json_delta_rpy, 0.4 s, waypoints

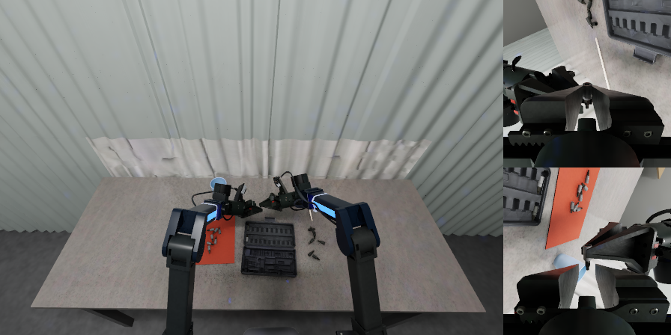R 474 1 190, 14 87 -48, -30 50 81, 21. L 454 17 181, 18 -87 -46, 29 50 -82, 11. Camera -56 67 1016, 67 -2 -74, -3 -100 0

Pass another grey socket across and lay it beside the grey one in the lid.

{"right": {"position": {"x": 0.3, "y": 4.4, "z": -1.6}, "rotation": {"roll": -0.1, "pitch": 0.5, "yaw": -0.3}, "grip": 0.00}, "left": {"rotation": {"roll": 0.0, "pitch": 0.0, "yaw": -0.1}, "grip": 0.00}}
